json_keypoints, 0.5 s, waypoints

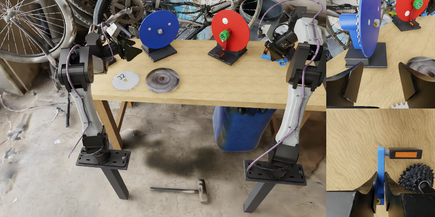R 507 -371 591, 36 36 -86, 89 -41 20, 12. L 472 256 662, 60 -80 5, -80 -60 2, 71. Camera -410 -17 1332, 61 12 -78, 12 -99 -6
{"right": {"points": [463.7, -414.2, 693.6, 493.2, -364.0, 587.5, 521.6, -377.1, 594.0]}, "left": {"points": [400.2, 352.5, 655.7, 435.3, 229.4, 662.9, 508.1, 283.3, 660.7]}}

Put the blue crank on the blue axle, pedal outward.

{"right": {"points": [356.9, -353.3, 742.6, 396.3, -323.5, 632.8, 414.6, -325.5, 640.7]}, "left": {"points": [317.3, 276.4, 753.4, 304.2, 151.9, 724.3, 393.0, 175.0, 731.3]}}
